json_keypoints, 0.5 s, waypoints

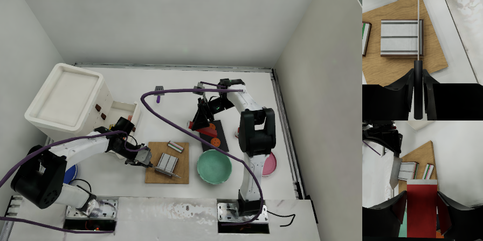R 336 -103 138, -24 88 -41, 78 -8 -62, 50. L 173 89 75, -27 -75 -60, -94 33 0, 14. Camera -89 -42 963, 47 0 -88, 3 -100 2
{"right": {"points": [365.1, -209.2, 186.8, 309.1, -100.7, 159.6, 363.5, -106.2, 115.8]}, "left": {"points": [204.8, 179.6, 146.8, 157.0, 94.6, 74.8, 189.0, 83.5, 74.7]}}

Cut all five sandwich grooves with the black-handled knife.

{"right": {"points": [364.9, -209.1, 186.9, 314.7, -101.2, 155.0, 357.6, -105.7, 120.4]}, "left": {"points": [205.4, 179.4, 124.9, 164.4, 91.8, 53.1, 183.3, 85.2, 53.1]}}
